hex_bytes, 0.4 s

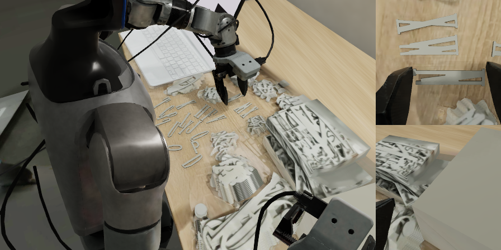R 206 451 237, 59 31 74, 77 6 -64, 82. L 114 591 644, 23 91 -35, -83 0 -56, 51. Camera 622, 0 73 68, 100 0 0

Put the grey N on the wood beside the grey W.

8008008008008008000007C57B28A283E80778776D
